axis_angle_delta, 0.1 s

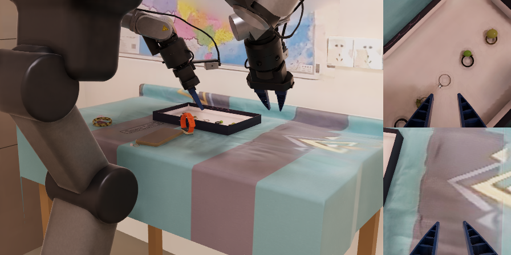R 400 -298 112, 52 9 -85, 18 -98 0, 28. L 484 20 57, 32 -32 -89, -69 -72 1, 28. Camera -741 -905 398, 76 60 -26, 62 -79 0

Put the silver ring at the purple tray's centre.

right gripper: 2.8
left position: -2.1 4.6 3.4; rotation: 0.06 -0.15 0.99 7.0; gripper: 2.9
